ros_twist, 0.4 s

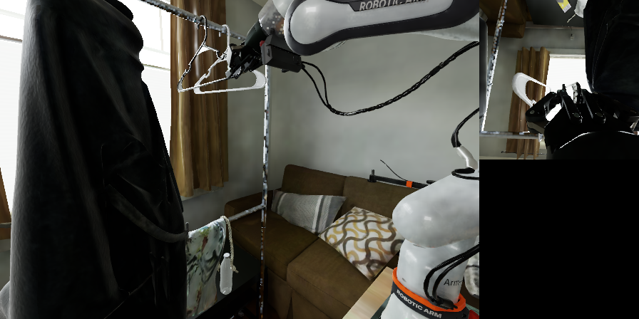R 451 254 986, 88 8 -47, -11 99 -2, 27. Camera -82 613 833, 80 -58 -17, -58 -81 0

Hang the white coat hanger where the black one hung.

twist: {linear: {x: -0.077, y: -0.008, z: 0.043}, angular: {x: 0.00, y: 0.00, z: 0.00}}
gripper: {position: 0.066}
